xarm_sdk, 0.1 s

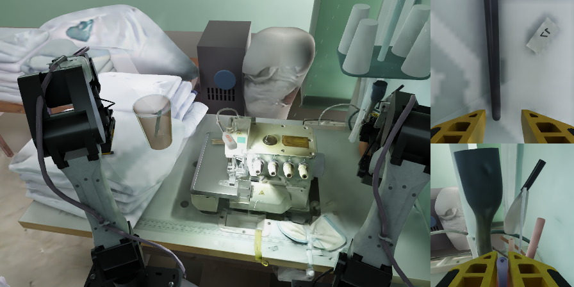R 461 -371 151, 97 -22 -6, -22 -98 0, 8. L 311 372 138, 2 1 -100, 98 22 2, 29. Camera -252 -19 699, 72 12 -68, 11 -99 -5
right.set_servo_cartesian([461.4, -371.2, 151.4, -179.6, -86.4, -13.1])
right.set_gripper_position(70)
left.set_servo_cartesian([310.9, 372.1, 138.1, 178.7, -0.3, 102.7])
left.set_gripper_position(267)

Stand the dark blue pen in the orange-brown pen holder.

right.set_servo_cartesian([460.4, -370.5, 147.5, -179.5, -85.8, -13.2])
right.set_gripper_position(4)
left.set_servo_cartesian([303.5, 371.0, 129.5, 180.2, -0.1, 102.2])
left.set_gripper_position(270)
